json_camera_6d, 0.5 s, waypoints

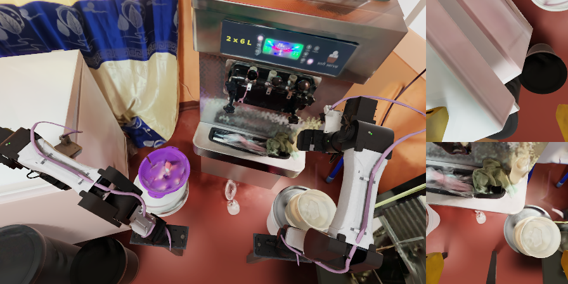R 336 6 686, 4 5 100, 99 10 -4, 94. L -501 101 693, -29 37 88, 85 53 5, 91. Camera 890, 2 -53 -85
{"right": {"position": [0.336, 0.006, 0.686], "rotation": [0.098, -0.994, 0.051, 0.995, 0.096, -0.042], "gripper": 0.094}, "left": {"position": [-0.501, 0.101, 0.693], "rotation": [0.445, -0.763, 0.468, 0.847, 0.528, 0.055], "gripper": 0.091}}

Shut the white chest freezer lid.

{"right": {"position": [0.336, 0.006, 0.686], "rotation": [0.098, -0.994, 0.051, 0.994, 0.096, -0.042], "gripper": 0.094}, "left": {"position": [-0.492, 0.156, 0.752], "rotation": [0.418, -0.764, 0.492, 0.908, 0.362, -0.210], "gripper": 0.091}}
